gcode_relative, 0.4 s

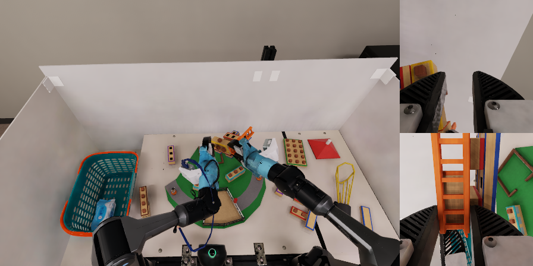R 344 -50 280, 75 49 -45, -27 -40 -88, 31. L 365 37 290, 100 -7 -7, 9 24 97, 28. Camera -80 70 905, 63 0 -78, -2 -100 -1

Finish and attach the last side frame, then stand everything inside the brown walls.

T1 G91 G1 X0.0 Y0.0 Z0.0 A0.0 B0.0 C0.0 S0.0
T2 G91 G1 X-11.9 Y-8.5 Z-14.6 A-5.0 B5.7 C1.1 S27.7
